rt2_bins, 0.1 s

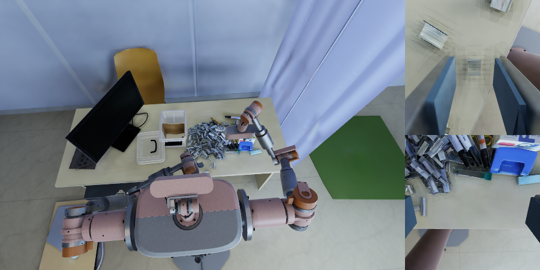R 435 -263 234, 18 -2 -98, -1 -100 1, 77. L 338 -25 32, 6 -16 -98, -94 -34 0, 25. Camera -108 -50 1261, 50 -2 -87, -8 -100 -2

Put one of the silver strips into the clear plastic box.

0 128 128 128 128 128 128 0 128 128 127 128 128 128 177
